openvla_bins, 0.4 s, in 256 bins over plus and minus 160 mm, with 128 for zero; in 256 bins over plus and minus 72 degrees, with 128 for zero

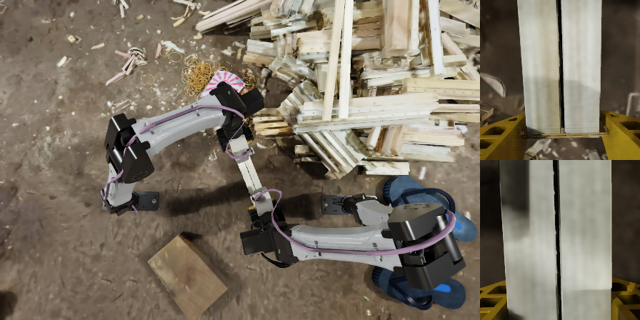R 77 165 665, -14 -25 96, 93 -37 4, 47. L -10 -54 666, 12 41 90, -92 38 -5, 59. Camera 715, -1 -16 -99

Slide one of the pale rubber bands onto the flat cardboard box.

128 128 128 127 128 128 93 126 121 129 128 128 127 141
